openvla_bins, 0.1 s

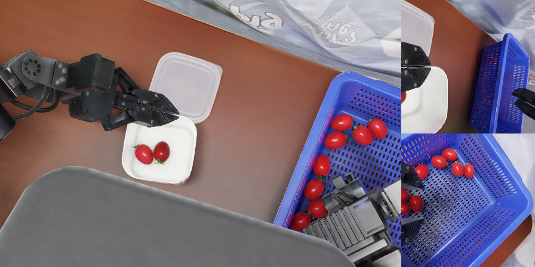R 244 104 946, 30 -1 96, 47 87 -14, 43. L -53 -31 1010, 80 22 55, -14 97 -18, 2. Camera 1081, 0 -16 -99

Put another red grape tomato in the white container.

127 130 133 127 129 131 118 128 128 128 128 128 128 0
